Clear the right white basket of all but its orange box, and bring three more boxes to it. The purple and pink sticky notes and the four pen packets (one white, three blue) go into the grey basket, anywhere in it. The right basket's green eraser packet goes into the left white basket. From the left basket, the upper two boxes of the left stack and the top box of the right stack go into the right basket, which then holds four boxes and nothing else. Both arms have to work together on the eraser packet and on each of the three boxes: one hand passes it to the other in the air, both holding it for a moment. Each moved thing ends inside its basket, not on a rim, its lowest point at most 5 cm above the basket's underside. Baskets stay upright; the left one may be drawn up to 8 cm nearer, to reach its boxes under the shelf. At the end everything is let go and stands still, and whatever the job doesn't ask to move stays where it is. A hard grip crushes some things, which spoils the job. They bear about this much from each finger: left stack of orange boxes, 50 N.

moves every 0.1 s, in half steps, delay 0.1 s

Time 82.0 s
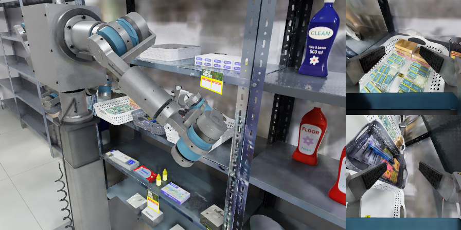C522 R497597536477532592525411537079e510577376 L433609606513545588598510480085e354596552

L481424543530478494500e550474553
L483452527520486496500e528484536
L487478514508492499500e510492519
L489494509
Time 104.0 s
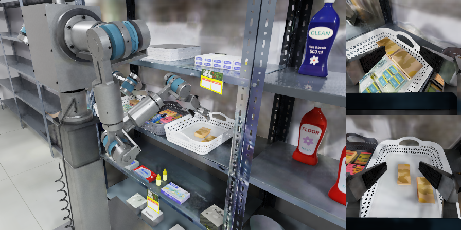C522 R538617526544567560580500441079e449598427 L453620612499556583600501501084e389568578

L511542500489476500500e541474459
L506540498488474498500e540472455
L502530495492476497500e535474459
L500518496495484498500e522482471
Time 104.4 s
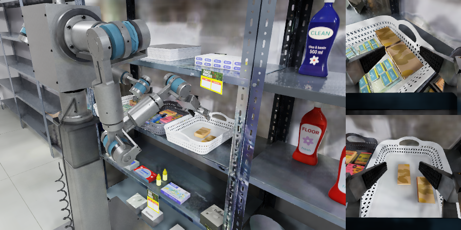C522 R538617526544567560580500441079e449598427 L454628612484561577598501519084e396564570

L501506497497494499500e510492487
hold
hold
hold
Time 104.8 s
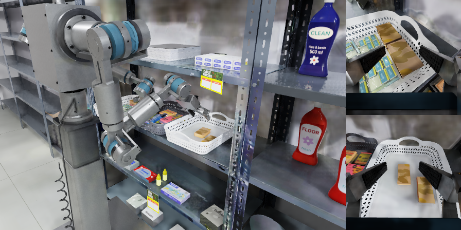C522 R538617526544567560580500441079e449598427 L454630612481563576597501524084e399562567

hold
L502500499500500500492
L500500500500500500492
L500500500500500500485
L500500500500500500485
L500500500500500500485
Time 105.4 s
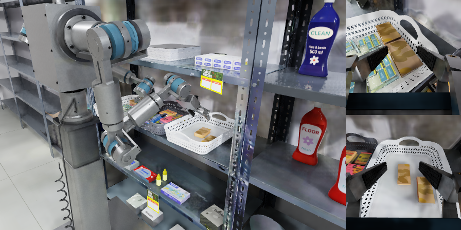C522 R538617526544567560580500441079e449598427 L454630611481563576597501523070e399562567

L500500500500500500485
L500500500500500500485
L500500500500500500485
L500500500500500500485
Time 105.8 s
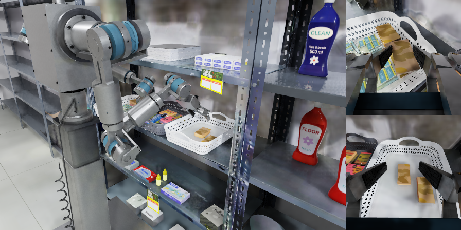C522 R538617526544567560580500441079e449598427 L455629612481562576597500523052e399561567

L500500500500500500485
L500500500500500500485
L500500500500500500492
L500500500500500500492
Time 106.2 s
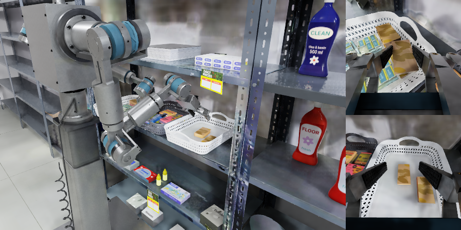C522 R538617526544567560580500441079e449598427 L455629612481562576597500524050e399562567

L500500500500500500492
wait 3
L501492502503506501490e496506502
L504472505510518504490e483518511
L506448504519528505490e470530521
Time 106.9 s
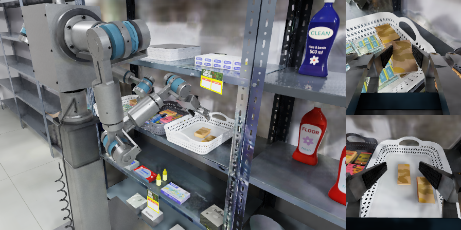C522 R538617526544567560580500441079e449598427 L455628611484561578598501519049e398563568

L503432503522530501490e461536525
L496434500520524500490e460534523
L494454500513514499490e474524515
L496480500506506498490e488510507
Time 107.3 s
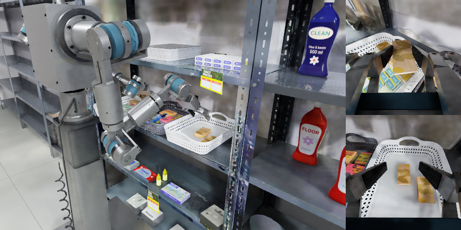C522 R538617526544567560580500441079e449598427 L456615611499550587600501501048e391569573

L496496502
hold
hold
hold
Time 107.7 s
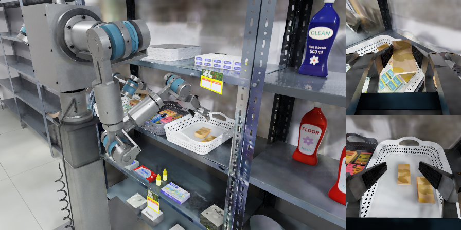C522 R538617526544567560580500441079e449598427 L455614612501549587600500499048e389571574

hold
L503496503503504503490e497502503
L509490507508520509490e482510519
L513484510518538516490e461520536
L510482504525550524490e444526547
L503484488528556530490e433526552
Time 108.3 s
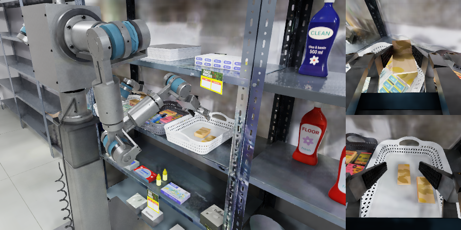C522 R538617526544567560580500441079e449598427 L457611613514541590597511480048e384573579

L495490472526556530490e427524553
L484494463522550527490e428520546
L481498465518540523490e441514536
L484500478512524512490e462508523
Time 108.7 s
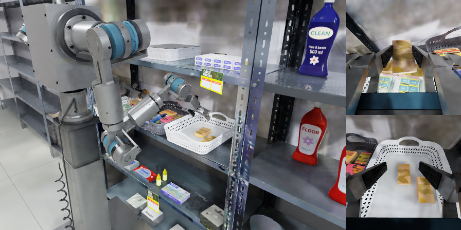C522 R538617526544567560580500441079e449598427 L456609606542531586578537449048e371577588

L492500492504508505490e484504509
hold
hold
hold
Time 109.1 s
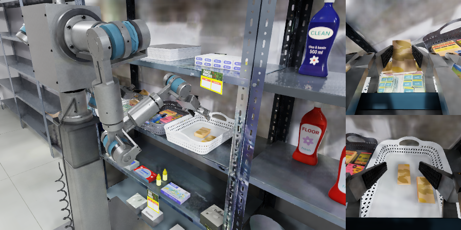C522 R538617526544567560580500441079e449598427 L455609604546530584572542445048e366579590

hold
L504498494503504501490e496502502
L511496476511516506490e489506500
L520496450523530512490e478512500
L523496421530542515490e471516499
L521496391538552519490e462518498
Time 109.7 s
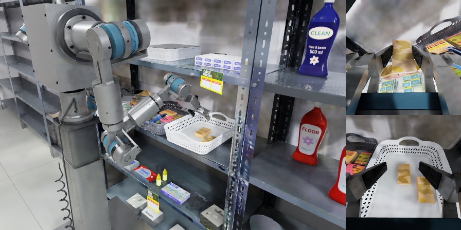C522 R538617526544567560580500441079e449598427 L458608597558523578560553440048e364580590

L513494366543558519490e458520498
L499496348545558518490e455520497
L484496339546556515490e456518495
L471494343541552511490e459516496
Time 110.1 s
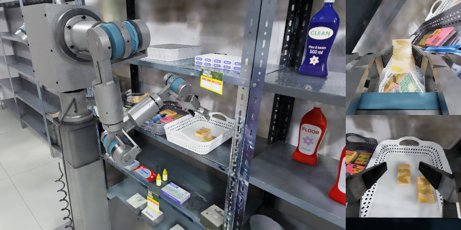C522 R538617526544567560580500441079e449598427 L460607567584511554525579444047e356584589

L463494361535546507490e464512498
L465494391528534504490e471510499
L475496435515520500490e483506496
L490498476504508500490e493502499
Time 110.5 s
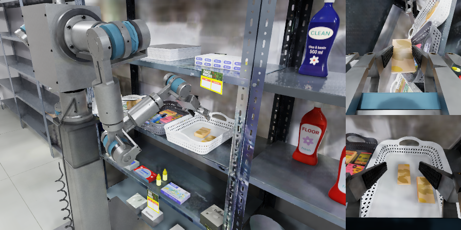C522 R538617526544567560580500441079e449598427 L453606541596506529506592460047e349587589

hold
hold
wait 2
R499498503e503500501
R496494510500494496500e506502498
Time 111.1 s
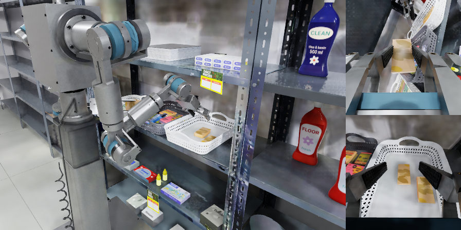C522 R538617526544567560580500441079e450598427 L452606539596506527505592461047e348587589

R491488519499484492500e510502493
R483482527499478487500e516504491
R477476533499472483500e519506483
R469474539500468478500e525506481
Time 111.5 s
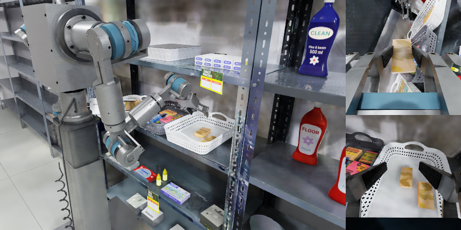C522 R536614530541564565587493451079e452599426 L452606539596506527505592461047e348587589

R461472542498462475500e527506478
R453470544499458472500e532506478
R447470544500456470500e537506474
R439472541499452468500e540504470
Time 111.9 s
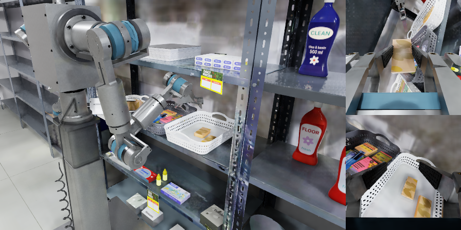C522 R526608540533558575594474479079e458600421 L452606539596506527505592461047e348587589

R430474536499450466500e542504471
R424476532500450465500e543502469
R421480525502448464500e544500464
R418484517504448464500e545498463
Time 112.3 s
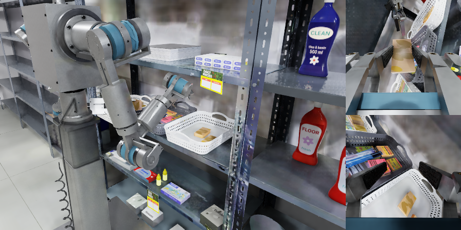C522 R511602547516551584585450514079e467601414 L452606539596506527505592461047e348587589

R417488509504448464500e545496463
R416494501505450465500e546494465
R417496494506452467500e545492463
R420498486506454469500e544490464
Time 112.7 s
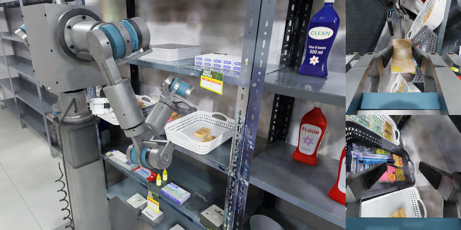C522 R493600549496547588557428540079e476600407 L452606539596506527505592461047e348587589

R427500481507456471500e541488463
R432502477508458473500e539486464
R438504472510462476500e536486463
R444504469510466478500e534484462
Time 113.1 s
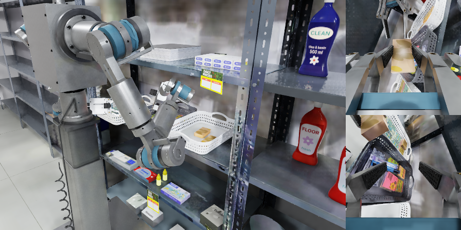C522 R477600545477544587525416549079e485597400 L452606539596506527505592461047e348587589

R452504468509470481500e532484467
R459504470508472483500e530484472
R467504473507476486500e527486476
R472502475509480490500e521486478
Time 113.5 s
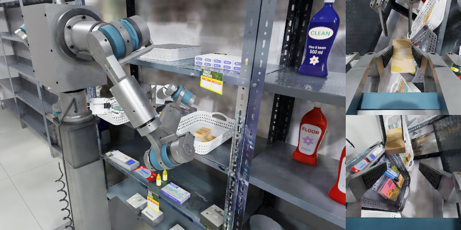C522 R467601539464542583501411546079e491594393 L452606539596506527505592461046e348587589

R477502477507484491500e517488480
R484502483504488494500e513490486
R488500488505490496500e511494491
R492498492503496497500e506496493
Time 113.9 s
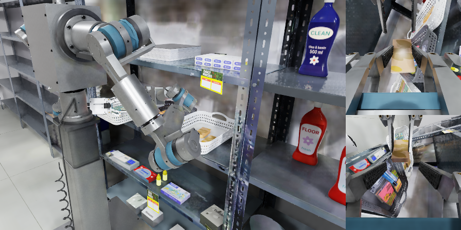C522 R462601535458541581490409541079e494592389 L452606539596506527505592461046e348587589

Re501498497
hold
hold
hold
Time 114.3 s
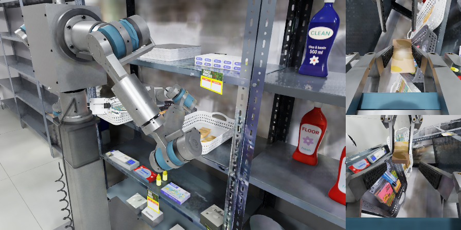C522 R462601534457541581489409540079e495592389 L452606539596506527505592461046e348587589

hold
R488514514500504500500e500502504
R465534534501510497500e498506512
R457532538502508495500e497506514
R475514519e499504509
R495502504
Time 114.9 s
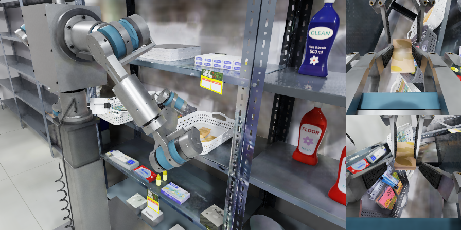C522 R456607539462541583490409541079e495592390 L452606539596506527505592461046e348587589

hold
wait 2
R500500500500500500494
R500500500500500500494
R500500500500502500487
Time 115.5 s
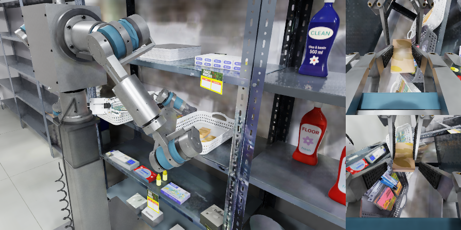C522 R455606539462541583490409540076e495592390 L452606539596506527505592461046e348587589

R500500500500500500487
R500500500500500500487
R500498500500500500487
R500500500500500500487
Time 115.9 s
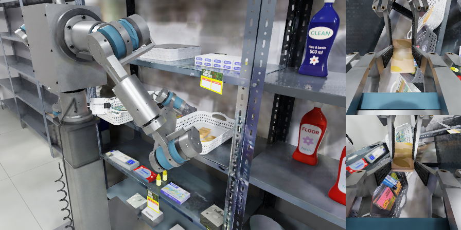C522 R455606540462541583489409540057e494592390 L452606539596506527505592461046e348587589

R500500500500500500487
R500500500500500500487
R500500500500500500494
R500500500500500500494
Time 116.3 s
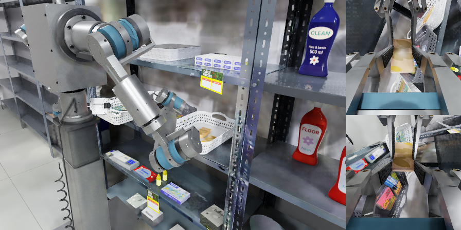C522 R455606540462541583490409540052e494592390 L452606539596506527505592461046e348587589

R500500500500500500494
R500500500500500500504
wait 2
L500500500500500500540
L500500500500500500540
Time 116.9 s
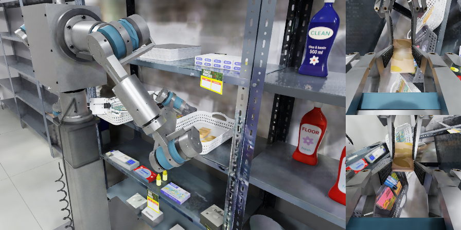C522 R455606540462541583490409540052e494592390 L452606539596506527505592461050e348587589

L500500500499500498531
L500500500500500500512
hold
hold
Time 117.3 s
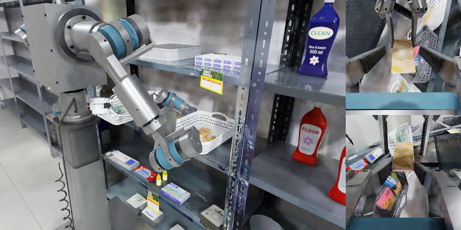C522 R455606540462541583490409540052e494592390 L452606539596506527506592461084e348587589

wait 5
L478496494e490506496
L440488482e470512491
L433488480e466512491
L464494491e481506495
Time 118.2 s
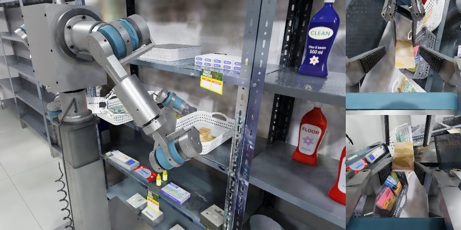C522 R455606540462541583490409540052e494592390 L445604537596506527505592461084e345588588

L491500499
hold
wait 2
R503500501499502503500e498502501
R508496509500506504500e492504506
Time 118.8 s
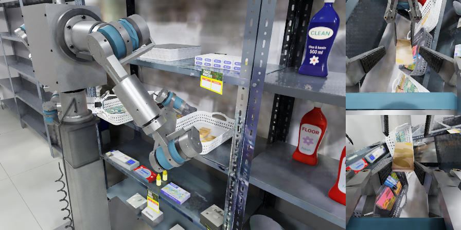C522 R455606540462541583490409540052e494593391 L442604536596506527505592461084e343589587

R517490519499512507500e485508511
R527484528497518512500e477512518
R538482534498522516500e468516522
R546478537498528520500e460518523
